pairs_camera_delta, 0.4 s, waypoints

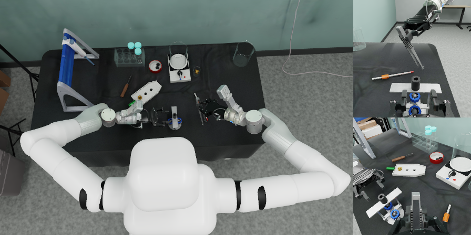R 109 -59 1141, -77 -31 56, 58 -70 41, 19. L -51 -1 1178, 97 -1 23, 10 93 -34, 43. Camera 1229, 0 -34 -94

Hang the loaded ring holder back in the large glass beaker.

R: position x=+36 y=-12 z=+61 rotation rx=-18.1 ry=+21.0 rz=+1.3 grip=-2 | L: position x=+6 y=-7 z=-1 rotation rx=+0.3 ry=+0.9 rz=+1.2 grip=+1
